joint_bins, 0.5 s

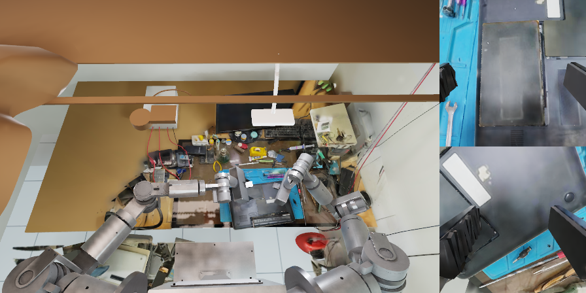R joints 141 -55 -124 -101 50 129 -9, 399 -355 84, 4 -5 -100, 88 -48 6, 55. L joints 18 103 11 -52 -79 49 -2, 420 -188 94, 5 -53 -85, -99 -10 0, 89. Camera 69 5 1269, 46 -3 -89, -3 -100 2

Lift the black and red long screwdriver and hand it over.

101 141 190 167 67 113 207 146 128 128 128 128 128 128 128 233
